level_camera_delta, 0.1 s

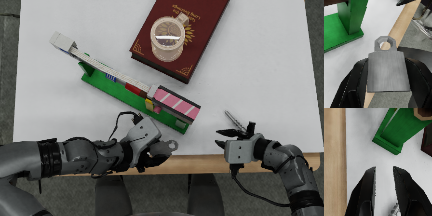R 139 877 91, -73 62 30, 8 -36 93, 20. L -3 838 60, 70 70 13, 49 -35 -80, 42. Camera 952, 0 98 18, 100 0 0

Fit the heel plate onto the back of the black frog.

R490496488511494507501 L515499511498504497458
